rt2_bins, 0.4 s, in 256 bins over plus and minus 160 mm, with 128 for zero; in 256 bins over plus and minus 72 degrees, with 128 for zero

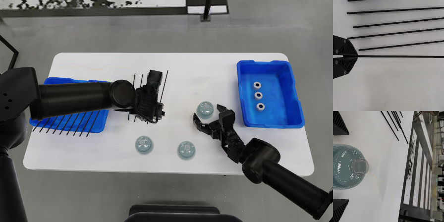R 520 -132 22, 84 35 -42, 38 -92 0, 103. L 463 76 64, 20 -5 -98, -18 -98 1, 3. Camera 151 -1 856, 39 4 -92, 3 -100 -3

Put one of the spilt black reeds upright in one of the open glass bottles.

0 128 128 128 128 128 128 107 110 183 175 133 113 73 255
